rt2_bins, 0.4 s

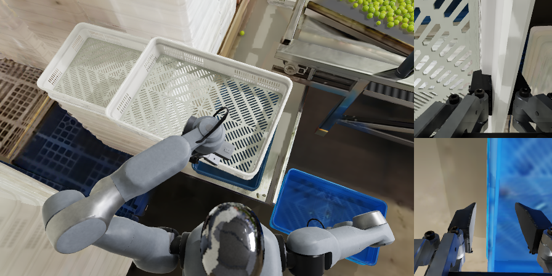R 56 -503 -166, -4 -14 -99, 93 -36 1, 43. L 309 133 619, 11 24 -96, -93 37 -1, 12. Camera 4 0 1534, 38 9 -92, 3 -100 -8

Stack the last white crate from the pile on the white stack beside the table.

0 128 128 128 128 128 128 142 153 200 128 128 129 141 255
